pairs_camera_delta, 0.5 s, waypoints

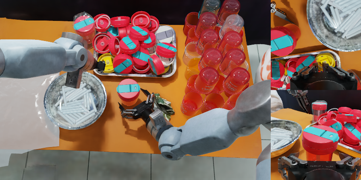R -25 21 1102, -50 -51 70, 83 -52 21, 103. L -126 -83 1062, 21 5 98, -95 -23 21, 13. Camera 1086, 0 -37 -93

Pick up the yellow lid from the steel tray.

R: position x=+34 y=+33 z=-56 rotation rx=+0.0 ry=+0.0 rz=-0.1 grip=+1 | L: position x=-27 y=-61 z=+80 rotation rx=+3.1 ry=-0.3 rz=+14.1 grip=-2
